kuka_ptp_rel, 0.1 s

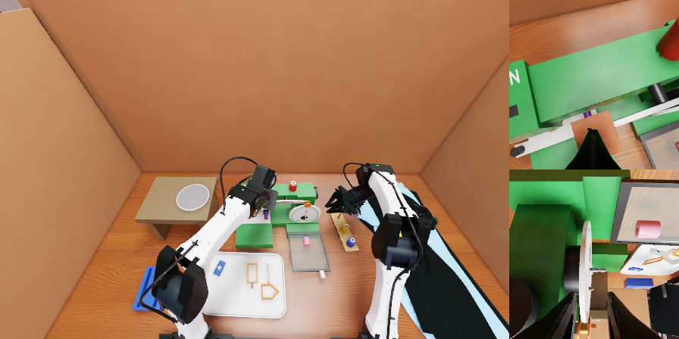R joints -8 131 122 -90 -42 75, 424 -205 171, 0 68 -73, -100 -3 -2, 24. L joints -28 101 91 -41 -6 -8, 428 45 239, 61 -20 -77, -30 -95 1, 0. Camera -41 52 863, 70 5 -71, 3 -100 -3

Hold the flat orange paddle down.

R: PTP_REL {A1 0.31, A2 0.74, A3 0.73, A4 -0.54, A5 -0.02, A6 0.04}
R: GRIP(23.8)
